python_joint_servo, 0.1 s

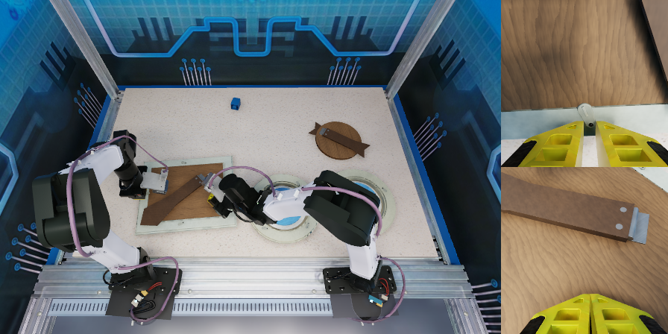R joints 58 115 57 21 0 -1, 246 129 31, 39 69 -61, 87 -49 0, 0. L joints 14 95 56 -52 -2 98, 262 361 32, -2 4 -100, -100 -4 2, 8. Camera -108 4 844, 50 0 -87, 0 -100 0
right.servo_j([1.019, 2.001, 0.987, 0.365, 0.000, -0.009])
right.gripper.move(0.000)
left.servo_j([0.242, 1.650, 0.976, -0.907, -0.040, 1.711])
left.gripper.move(0.008)

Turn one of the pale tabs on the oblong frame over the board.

right.servo_j([1.016, 2.022, 0.970, 0.315, -0.004, -0.010])
left.servo_j([0.218, 1.657, 0.963, -0.885, 0.004, 1.739])
left.gripper.move(0.007)
